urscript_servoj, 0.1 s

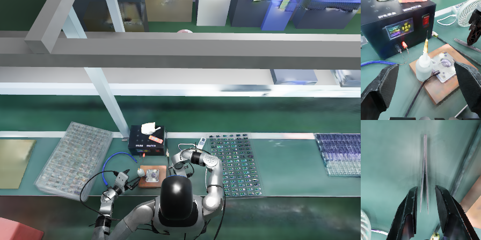R joints -87 -23 88 14 -15 -40 69, 222 2 28, -7 -2 -100, -34 94 1, 20. L joints 67 59 45 -33 -59 -2 -38, 179 232 130, 75 -52 -41, -57 -82 2, 69. Camera -96 2 1186, 50 -1 -87, 0 -100 1
servoj([-1.5252, -0.4074, 1.5283, 0.2447, -0.2548, -0.7016, 1.2006]) # right
rq_move(192) # right
servoj([1.1757, 1.0315, 0.7856, -0.5767, -1.0290, -0.0313, -0.6657]) # left
rq_move(41) # left

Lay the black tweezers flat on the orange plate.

servoj([-1.5014, -0.3964, 1.5401, 0.2473, -0.2850, -0.6887, 1.1848]) # right
rq_move(196) # right
rq_move(36) # left
